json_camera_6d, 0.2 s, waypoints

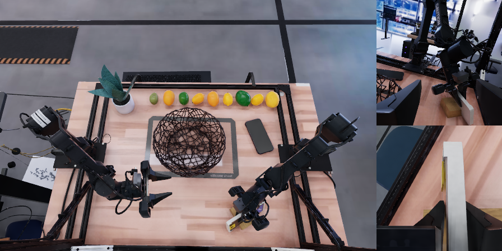R 199 362 908, -36 80 47, -46 -60 66, 13. L -66 199 767, 100 -9 4, 10 78 -62, 52. Camera 1038, 0 -41 -91
{"right": {"position": [0.199, 0.362, 0.908], "rotation": [-0.809, -0.023, -0.587, -0.461, -0.596, 0.658], "gripper": 0.013}, "left": {"position": [-0.066, 0.199, 0.767], "rotation": [-0.021, -0.620, -0.784, 0.098, 0.779, -0.619], "gripper": 0.052}}

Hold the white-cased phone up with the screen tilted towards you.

{"right": {"position": [0.199, 0.362, 0.908], "rotation": [-0.813, -0.017, -0.583, -0.459, -0.596, 0.658], "gripper": 0.000}, "left": {"position": [-0.059, 0.207, 0.760], "rotation": [-0.017, -0.620, -0.785, 0.092, 0.780, -0.619], "gripper": 0.052}}
